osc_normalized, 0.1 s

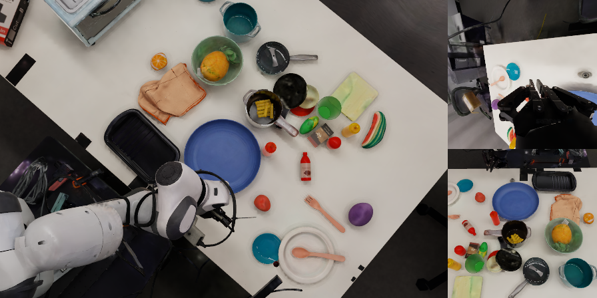R 374 -342 118, -3 -53 -85, -2 85 -53, 15. Camera 415 -299 1410, 9 8 -99, 66 -75 0

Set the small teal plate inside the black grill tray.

[0.010, -0.082, -0.041, -0.031, -0.002, 0.000, 0.67]
